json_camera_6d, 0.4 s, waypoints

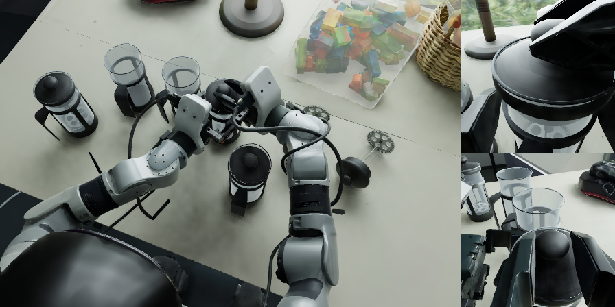R -13 -113 623, -75 -51 43, 65 -70 30, 26. L -13 -96 663, 58 -67 45, 81 55 -23, 68. Camera 686, 0 -39 -92
{"right": {"position": [-0.013, -0.113, 0.623], "rotation": [-0.144, -0.501, -0.854, 0.649, -0.699, 0.300], "gripper": 0.026}, "left": {"position": [-0.013, -0.096, 0.663], "rotation": [0.093, -0.498, -0.862, 0.806, 0.545, -0.228], "gripper": 0.068}}

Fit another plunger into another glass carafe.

{"right": {"position": [-0.012, -0.114, 0.617], "rotation": [-0.144, -0.504, -0.852, 0.649, -0.697, 0.303], "gripper": 0.050}, "left": {"position": [-0.013, -0.096, 0.662], "rotation": [0.082, -0.504, -0.860, 0.803, 0.545, -0.243], "gripper": 0.054}}
